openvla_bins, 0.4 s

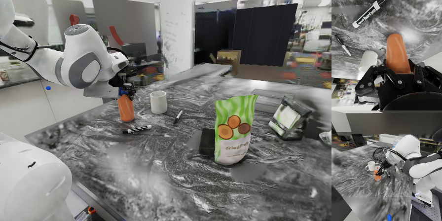R -186 -57 758, 18 49 85, -97 -6 24, 66. Camera 383, -5 -90 -44

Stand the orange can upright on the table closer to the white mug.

128 128 128 128 129 128 79
